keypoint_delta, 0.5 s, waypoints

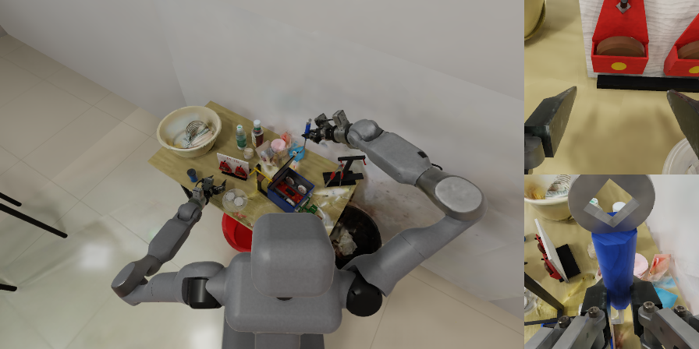R 178 899 734, -55 65 52, 68 -1 73, 18. L -240 1214 693, 31 42 86, 94 0 -34, 76. Camera 1292, -1 86 51, 100 1 0

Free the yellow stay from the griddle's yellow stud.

R488498502508500508487500488 L500500500
